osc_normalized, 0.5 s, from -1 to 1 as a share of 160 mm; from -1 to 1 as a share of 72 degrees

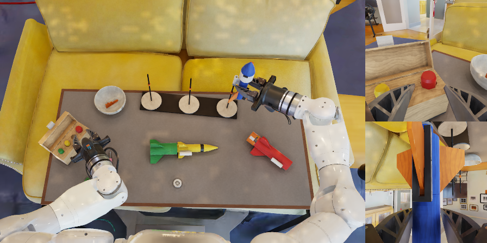R 604 -189 435, 50 83 -25, -85 52 -1, 30. L 434 375 290, 75 56 -35, 60 -80 0, 38. Camera -14 3 1459, 41 0 -91, 5 -100 2

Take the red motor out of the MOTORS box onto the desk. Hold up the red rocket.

[0.001, 0.001, -0.074, 0.000, 0.000, 0.000, 1.00, 0.000, 0.000, 0.000, 0.000, 0.000, 0.000, 0.04]
